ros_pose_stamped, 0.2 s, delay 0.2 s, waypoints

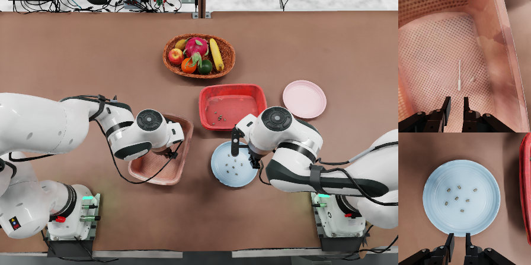R 150 -174 151, 1 -1 -100, 100 -8 1, 21. L 184 165 65, 0 0 -100, -49 -87 0, 22. Camera -89 23 1049, 35 0 -94, -1 -100 0
right_pose: {position: {x: 0.1499, y: -0.1737, z: 0.1510}, orientation: {x: 0.734, y: 0.679, z: 0.002, w: 0.005}}
right_gripper: {position: 0.0210}
left_pose: {position: {x: 0.1842, y: 0.1649, z: 0.0649}, orientation: {x: 0.967, y: -0.253, z: 0.000, w: 0.001}}
left_gripper: {position: 0.0222}

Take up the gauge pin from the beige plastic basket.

right_pose: {position: {x: 0.1511, y: -0.1706, z: 0.1525}, orientation: {x: 0.735, y: 0.678, z: 0.001, w: 0.001}}
left_pose: {position: {x: 0.1874, y: 0.1629, z: 0.0640}, orientation: {x: 0.968, y: -0.252, z: 0.001, w: -0.002}}
left_gripper: {position: 0.0217}
